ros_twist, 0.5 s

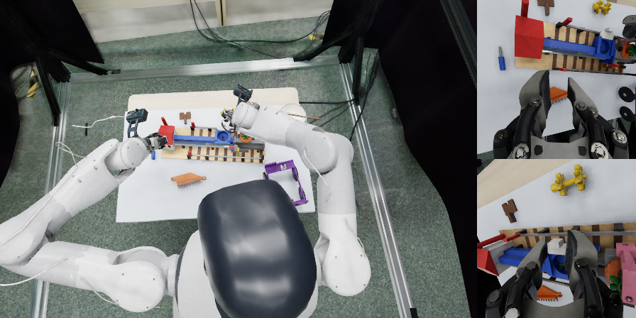R 585 22 116, 46 29 -84, -26 -86 -44, 21. L 459 260 224, 55 -30 -78, 0 -93 36, 20. Camera 9 16 1235, 33 -2 -94, -5 -100 0

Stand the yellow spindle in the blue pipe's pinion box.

right_twist: {linear: {x: 0.071, y: -0.045, z: -0.048}, angular: {x: -0.46, y: -0.23, z: 0.41}}
right_gripper: {position: 0.022}
left_twist: {linear: {x: 0.000, y: 0.000, z: 0.000}, angular: {x: 0.00, y: 0.00, z: 0.00}}
left_gripper: {position: 0.020}
